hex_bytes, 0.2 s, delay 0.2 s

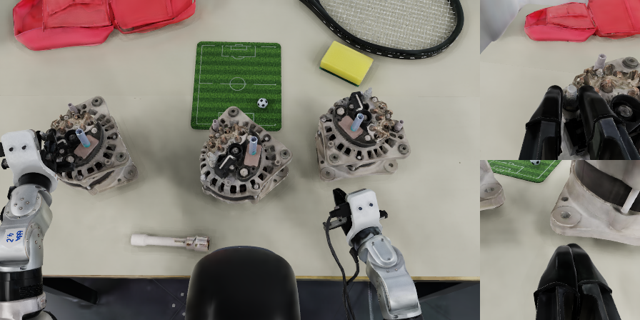R 181 869 295, -31 39 87, 94 1 34, 0. L -350 753 366, -14 33 93, 99 0 15, 10. Camera 921, -1 92 39, 100 1 0

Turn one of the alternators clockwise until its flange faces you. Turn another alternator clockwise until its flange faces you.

800800800800800800FFF8287F18416BF7FE86BFFF
